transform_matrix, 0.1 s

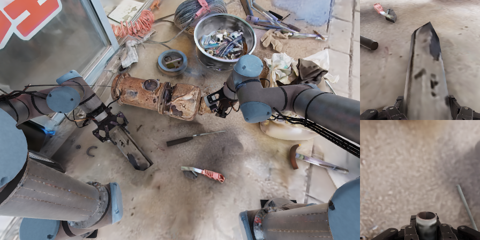R 432 -170 59, 2 11 -99, -97 23 1, 27. L 309 268 38, -46 -43 -78, -69 72 0, 69. Camera 71 -3 757, 41 1 -91, 1 -100 -1
right matrix: -0.229 -0.973 0.017 0.432 -0.968 0.229 0.105 -0.170 -0.106 0.007 -0.994 0.059; gripper: 0.027
left matrix: -0.558 -0.691 -0.459 0.309 -0.538 0.723 -0.434 0.268 0.632 0.005 -0.775 0.038; gripper: 0.069

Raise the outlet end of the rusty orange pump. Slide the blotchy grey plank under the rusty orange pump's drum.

right gripper: 0.000
left matrix: -0.561 -0.690 -0.458 0.309 -0.537 0.724 -0.433 0.266 0.630 0.003 -0.777 0.044; gripper: 0.029
